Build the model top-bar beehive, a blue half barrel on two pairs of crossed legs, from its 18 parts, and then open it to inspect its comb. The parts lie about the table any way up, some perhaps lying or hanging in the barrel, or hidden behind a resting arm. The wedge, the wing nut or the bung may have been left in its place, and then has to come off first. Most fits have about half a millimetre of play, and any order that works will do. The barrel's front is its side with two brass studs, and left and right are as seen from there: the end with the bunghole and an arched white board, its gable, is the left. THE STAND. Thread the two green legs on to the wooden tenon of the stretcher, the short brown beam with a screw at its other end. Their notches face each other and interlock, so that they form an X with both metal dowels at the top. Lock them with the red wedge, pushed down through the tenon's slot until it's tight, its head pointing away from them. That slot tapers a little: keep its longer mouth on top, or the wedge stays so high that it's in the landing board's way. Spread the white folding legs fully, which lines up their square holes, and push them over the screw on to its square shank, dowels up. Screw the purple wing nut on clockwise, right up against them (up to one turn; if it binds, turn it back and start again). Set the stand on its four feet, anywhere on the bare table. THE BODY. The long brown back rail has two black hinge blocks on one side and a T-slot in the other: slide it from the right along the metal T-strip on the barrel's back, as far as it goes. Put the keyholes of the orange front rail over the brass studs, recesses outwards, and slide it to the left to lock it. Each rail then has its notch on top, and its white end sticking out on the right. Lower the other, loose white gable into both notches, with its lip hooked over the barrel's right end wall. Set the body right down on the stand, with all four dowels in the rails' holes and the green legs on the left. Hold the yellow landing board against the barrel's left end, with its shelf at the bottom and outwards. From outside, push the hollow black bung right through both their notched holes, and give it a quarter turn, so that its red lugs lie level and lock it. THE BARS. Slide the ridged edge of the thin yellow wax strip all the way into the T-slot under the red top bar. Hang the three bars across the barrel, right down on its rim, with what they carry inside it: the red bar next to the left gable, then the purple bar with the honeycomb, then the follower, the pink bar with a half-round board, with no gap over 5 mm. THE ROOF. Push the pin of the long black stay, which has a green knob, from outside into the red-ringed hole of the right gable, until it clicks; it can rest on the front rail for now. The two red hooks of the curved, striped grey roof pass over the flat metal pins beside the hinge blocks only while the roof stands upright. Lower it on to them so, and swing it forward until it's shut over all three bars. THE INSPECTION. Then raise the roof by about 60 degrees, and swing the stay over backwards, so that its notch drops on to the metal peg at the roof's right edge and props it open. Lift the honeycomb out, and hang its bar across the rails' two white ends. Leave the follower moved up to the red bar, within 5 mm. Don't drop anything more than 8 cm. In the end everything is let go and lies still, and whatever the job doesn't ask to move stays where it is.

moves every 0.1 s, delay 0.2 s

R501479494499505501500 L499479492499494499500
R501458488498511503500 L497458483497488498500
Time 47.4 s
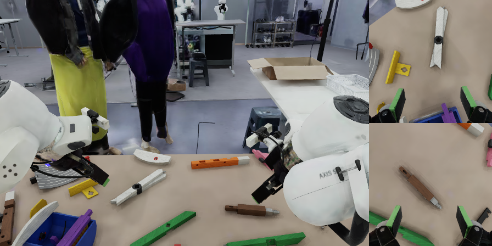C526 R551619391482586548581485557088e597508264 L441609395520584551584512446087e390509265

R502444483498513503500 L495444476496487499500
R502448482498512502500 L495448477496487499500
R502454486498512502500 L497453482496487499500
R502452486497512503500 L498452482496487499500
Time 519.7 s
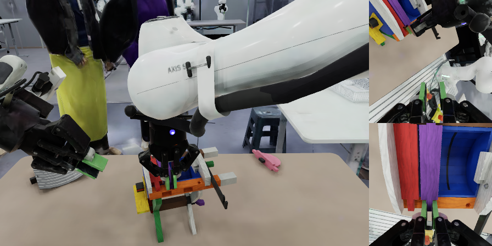C526 R491600375499600501597501525010e577513292 L465568346576564510564430469022e386527224

hold
R500499500501500500514
R500499500501500500505
R500499500501500500505
hold
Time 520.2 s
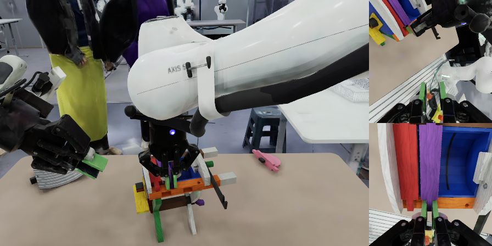C526 R491600375499600501597500525018e577513292 L465568346576564510564430469022e386527224

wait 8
R500501500499500500500
R500494500
R500486500
R500480500
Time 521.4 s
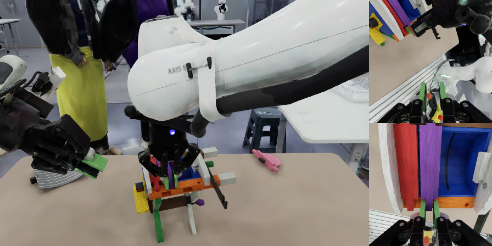C526 R492600375500600502597500525014e578513292 L465568346576564510564430469022e386527224

R500481499
R500490499
R500498500
hold
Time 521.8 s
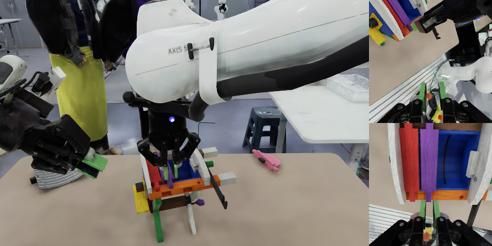C526 R492593375500600502597500525014e578512291 L465568346576564510564430469022e386527224

hold
hold
hold
R509493508499500501500
R520486517
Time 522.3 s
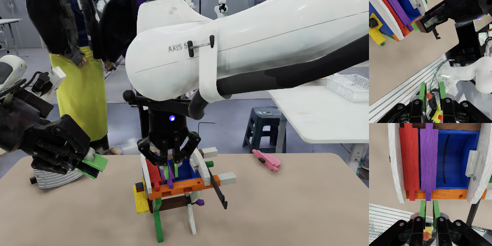C526 R492593375500600501597500525014e579512291 L465568346576564510564430469022e386527224

R527481521499499502500
R526484518
R525489517499499501500
R527490520
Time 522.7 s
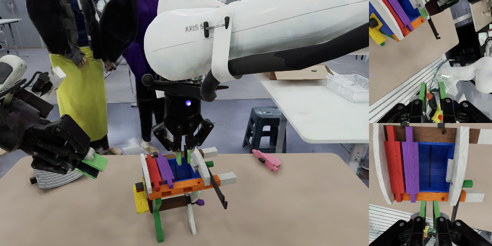C526 R501587383497600501597503526014e581512291 L465568346576564510564430469022e386527224

R527492521499499502500
R526494520
R527497520499499501500
R527497521499499501506
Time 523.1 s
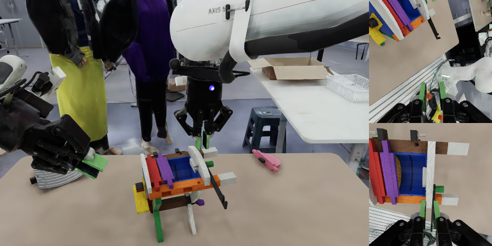C526 R513584392495600500596505527014e583512293 L465568346576564510564430469022e386527224

R526499521499499502506
R526501522499499502505
R526503521
R526504522499499501500
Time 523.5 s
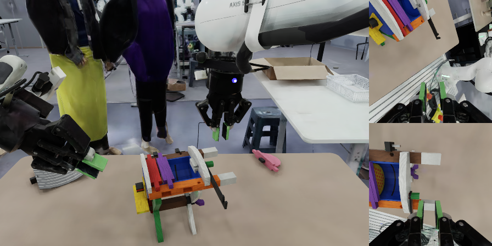C526 R524584401493600499596507528021e585512295 L465568346576564510564430469022e386527224

R526506521
R526507521499499502500
R525508520
R525509521499499502500
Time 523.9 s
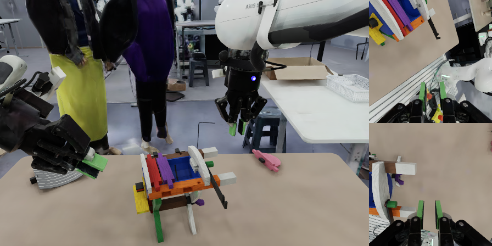C526 R536586410492600498595508529021e586514300 L465568346576564510564430469022e386527224

R524511521499499501505
R524513521499499501505
R524513520
R523514520499499502500
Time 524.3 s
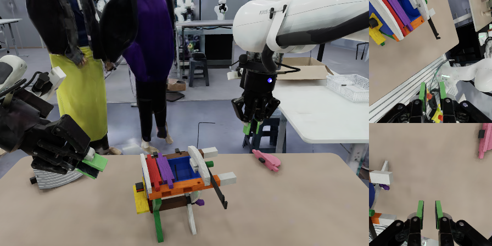C526 R547591418490599496595510530026e587516305 L465568346576564510564430469022e386527224

R523516519
R523518520
R521519519500499501500
R520520518
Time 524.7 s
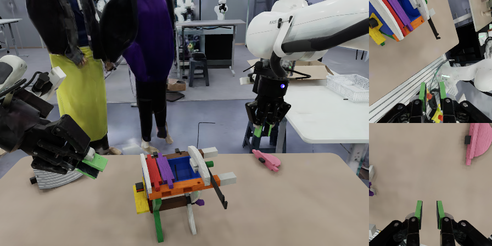C526 R558598426489599496594512531026e588520312 L465568346576564510564430469022e386527224

R521521518499499502500
R519522517
R517523517499499502500
R517525516
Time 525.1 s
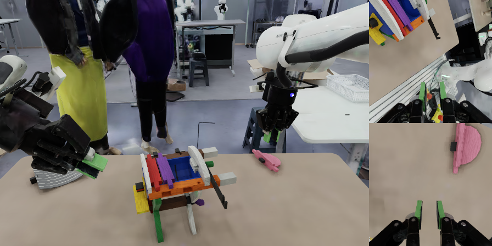C526 R566607434487599494594515532026e590524319 L465568346576564510564430469022e386527224

R516527515500499502500
R515526514
R512523511500499501500
R508516508
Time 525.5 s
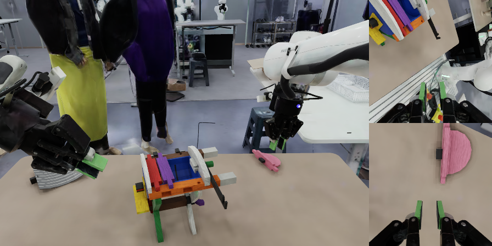C526 R574619440484599494593517533026e591529325 L465568346576564510564430469022e386527224

R504513506499500501500
R503512504
R503512504
R503510503
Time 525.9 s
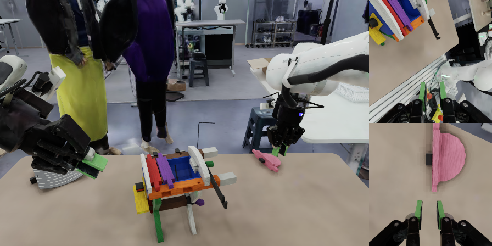C526 R576626442484598493593518533026e592533329 L465568346576564510564430469022e386527224

R501507502
R501506502
R502507502
R502507502500499501500
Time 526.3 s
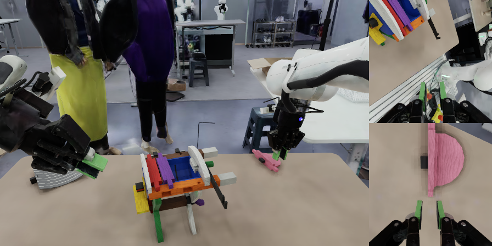C526 R577629443484598493593518533026e592534331 L465568346576564510564430469022e386527224

R502506502
R501503502
hold
hold
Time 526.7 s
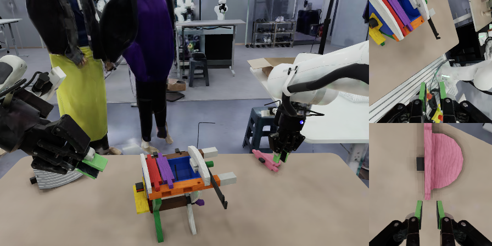C526 R578632444483598493592519534026e593535332 L465568346576564510564430469022e386527224

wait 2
R497507500
R495513501
R496512501
R498509501
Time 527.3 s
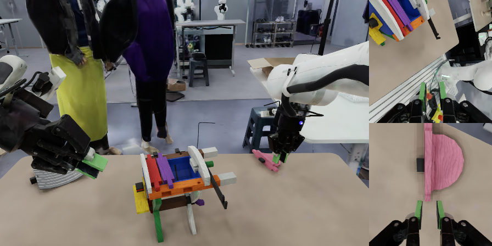C526 R577634444483598492592519534026e592536332 L465568346576564510564430469022e386527224

R499506499
R498508499
R498506500
R499504500
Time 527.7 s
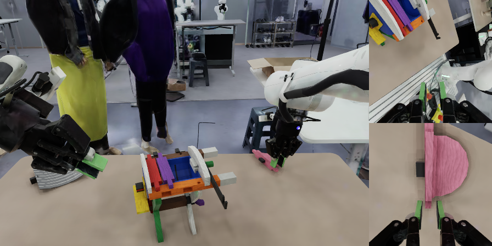C526 R576638444483598492592519534026e592537333 L465568346576564510564430469022e386527224

R499505500
R499508499
R499508500
R499503500
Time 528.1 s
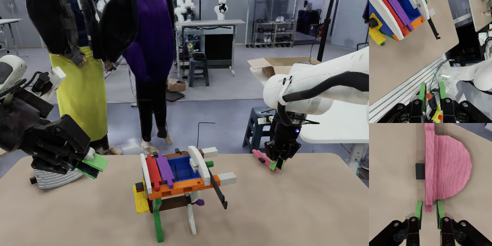C526 R576640444483598492592519534026e592538334 L465568346576564510564430469022e386527224

hold
R500499500500500499474
R500500499500500499474
R500500499500500499476
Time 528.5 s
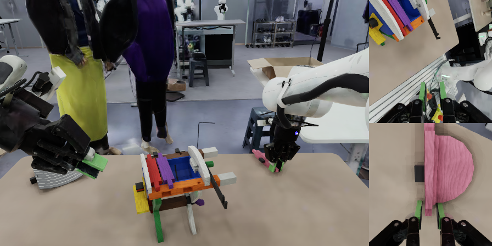C526 R575641444483598493592519534025e592538334 L465568346576564510564430469022e386527224

R501500500500500500486
R501500500500500500489
R501500500500500500489
R501500500500500500489
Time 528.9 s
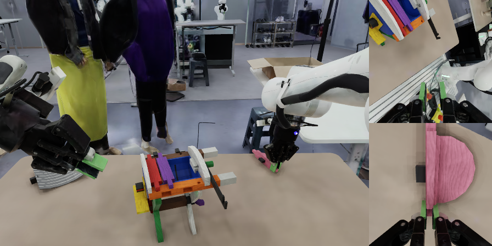C526 R576641444483598493592518534012e591538333 L465568346576564510564430469022e386527224

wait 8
R498485498
R496471496499499501490
R490464488497499502490
R486470483494498504490
R484476482494498504490
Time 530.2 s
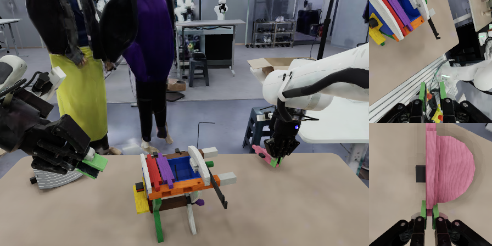C526 R574631442482598491592520534012e591536332 L465568346576564510564430469022e386527224

R491485491497499503490
R491483489497499503490
R486482483495498504490
R481474479494497504490
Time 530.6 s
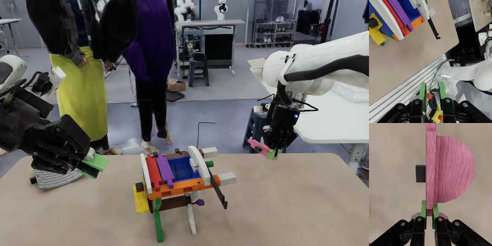C526 R568624436477596484590527535012e591533329 L465568346576564510564430469022e386527224

R489482488497499502490
R490487488497499503490 L509499512504502502500
R485486484496499504490 L519499524508503503500
R481477478494498504490 L526499532509504504500
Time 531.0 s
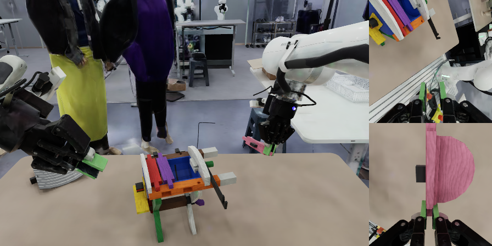C526 R562616429473594477587534536012e591530327 L465568347576564512564431467022e387525226

R488483486497499502490 L516500521505503502500
R488488487497499503490 L513498519505503502507
R485487483495498504490 L516497523508504503507
R480479477494497504490 L524498531509504504505
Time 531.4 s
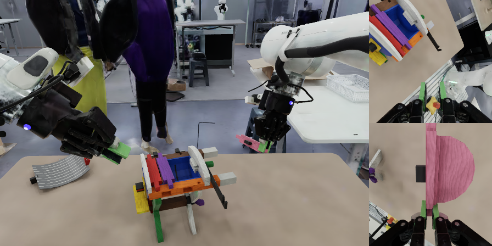C526 R556609423469590471584541536012e591528324 L473567356573566515565438457024e390518236

R488484486497499502490 L516500522506503503500
R488488486497500502490 L514499520506503503500
R484486482495499504490 L516499523508504504500
R479480477494498504490 L524500532508504504500
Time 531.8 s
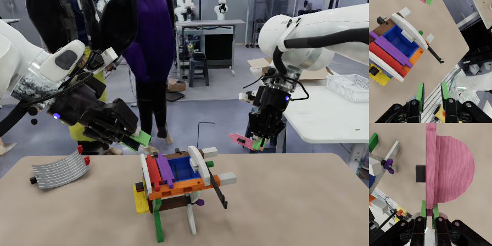C526 R549603415465587464581547535012e591527323 L480567365571568519565446447029e393514246

R488486486497499502490 L516502523505502502500
R488489486497499502490 L514501520506502502506
R484487481495498504490 L517501521508504504506
R479481476494498504490 L525504530509504504505
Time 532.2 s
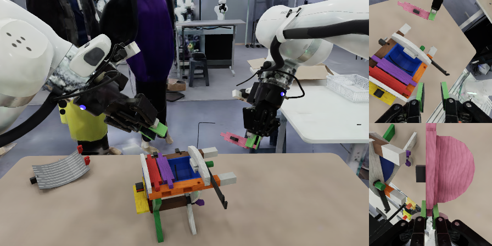C526 R543597408462583458578553534012e590525321 L488567375569568523565455439031e397510256

R488486486497499502490 L516503523505503503500
R488488486497499503490 L515504519505503503500
R484486481495498504490 L518505520508504504500
R481483478495498504490 L525509527508503503500
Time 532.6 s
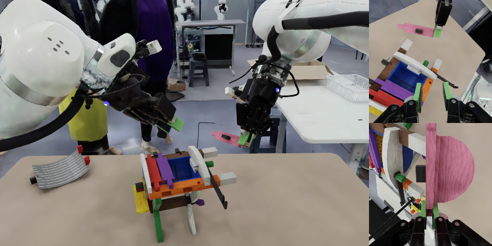C526 R536590401459578452574559533012e590524319 L495568384567570526563465431036e400509266

R488487485497499502490 L518508521505502502500
R491491488497500502490 L510504512503502502500
R491492489497499502490 L507504507503501501500
R490490489497499502490 L509508508
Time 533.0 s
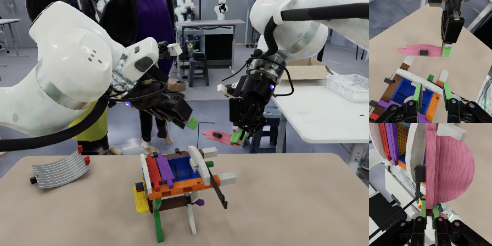C526 R529585394457572446570565531012e589523317 L503570391566569530562473426036e403508275

R492491491 L508507508501501500500
R495493493498500501490 L506503506501502501500
R496495494 L504502505
R496496495 L504503504
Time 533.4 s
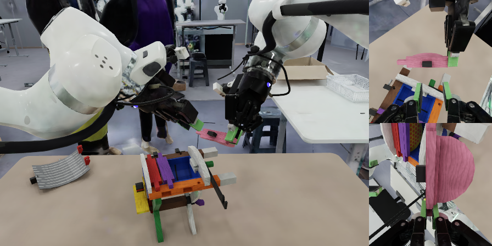C526 R526581390456570444568567530012e589522316 L506573394566569530561475425036e404508278

R496496495499500500490 L504504505501500500500
R495496495499500501490 L504503505
R496497495498499501490 L504503504
R498498497 L502502503
